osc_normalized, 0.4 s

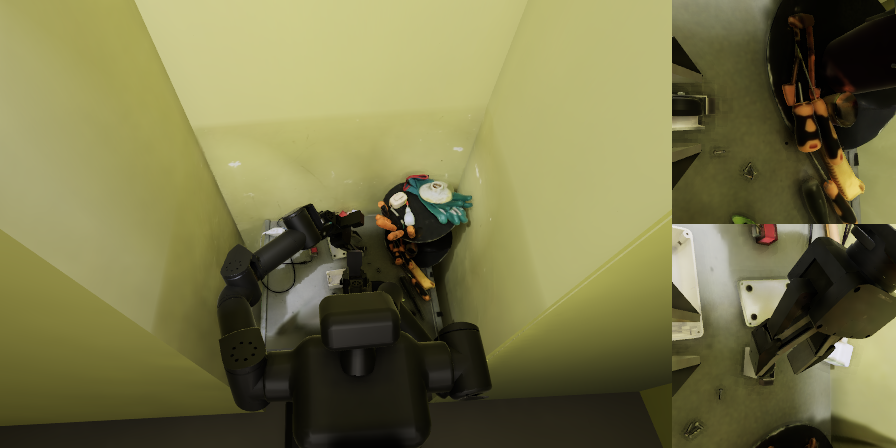R 399 -25 63, 72 -1 -70, -1 -100 0, 26. L 505 -49 55, -7 -61 -79, -99 11 0, 46. Camera -171 35 1303, 53 -1 -85, -5 -100 -2

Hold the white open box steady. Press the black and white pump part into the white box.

[-0.001, 0.001, -0.041, 0.001, 0.001, 0.003, 0.52, 0.002, -0.035, -0.047, 0.000, 0.000, 0.000, 0.13]
